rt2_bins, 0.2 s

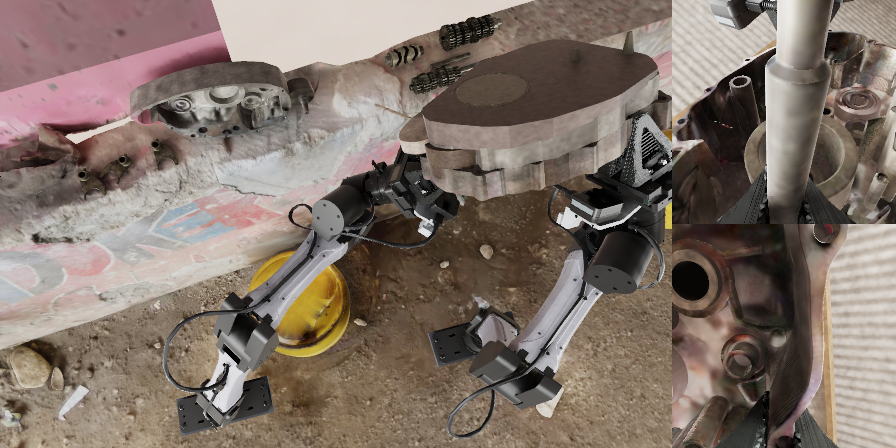R 172 -347 679, 52 31 79, -79 -19 59, 9. L 216 -184 568, -24 -69 69, 80 -54 -27, 11. Camera -10 44 1120, 32 -8 -95, -25 -97 0

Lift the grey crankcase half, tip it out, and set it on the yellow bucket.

0 128 128 128 128 128 129 255 128 128 128 128 127 128 255
